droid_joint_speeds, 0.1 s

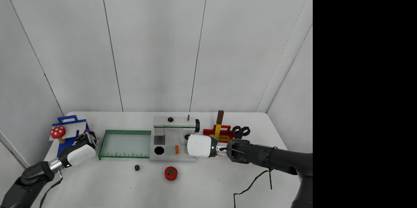R joints -71 -50 107 14 -51 -6 -29, 515 -161 73, 25 -2 -97, 4 100 -1, 31, tips -60 126 174, -54 180 166, -41 122 106, -59 127 97, -85 124 93. L joints -18 52 -22 8 126 8 41, 525 301 189, 99 13 -2, 13 -99 0, 23, tips -6 131 184, -6 174 180, 5 124 115, 24 130 113, 45 130 116. Camera 9 5 828, 74 1 -67, 0 -100 -1

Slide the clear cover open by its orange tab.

[0.00, 0.00, 0.00, 0.00, 0.00, 0.00, 0.00, 0.62, 0.000, 0.000, 0.000, 0.000, 0.000, 0.000, 0.000, 0.000, 0.000, 0.000, 0.000, 0.000, 0.000, 0.000, 0.000, 0.11, -0.03, 0.33, 0.03, 0.12, -0.14, 0.10, 1.00, 0.000, 0.000, 0.000, 0.000, 0.000, 0.000, 0.000, 0.000, 0.000, 0.000, 0.000, 0.000, 0.000, 0.000, 0.000]
